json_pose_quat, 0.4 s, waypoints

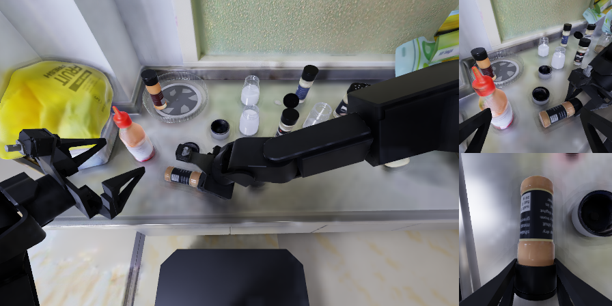R 406 79 26, 11 53 -84, 98 -21 0, 40. L 390 216 170, 77 -53 -35, -57 -82 -1, 99. Base. Camera 216 25 488, 50 -1 -86, 0 -100 1
{"right": {"position": [0.406, 0.079, 0.026], "rotation": [0.177, -0.746, -0.605, -0.216], "gripper": 0.040}, "left": {"position": [0.390, 0.216, 0.170], "rotation": [0.168, 0.782, -0.246, 0.547], "gripper": 0.099}, "base": [0.000, 0.000, 0.000]}

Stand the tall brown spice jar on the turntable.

{"right": {"position": [0.418, 0.083, 0.092], "rotation": [0.164, -0.687, -0.655, -0.269], "gripper": 0.026}}
